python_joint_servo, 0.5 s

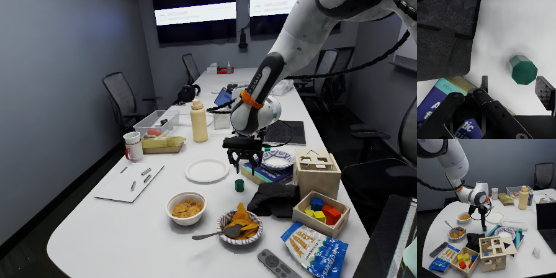R joints -17 38 7 -115 -8 152 58, 581 -100 95, -2 3 -100, 90 43 -1, 58. Camera 86 544 626, 67 -62 -42, -71 -70 -8
arm.servo_j([-0.302, 0.660, 0.116, -2.003, -0.136, 2.644, 1.020])
arm.gripper.move(0.058)

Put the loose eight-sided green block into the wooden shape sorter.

arm.servo_j([-0.239, 0.753, 0.078, -1.916, -0.154, 2.670, 1.091])
arm.gripper.move(0.059)
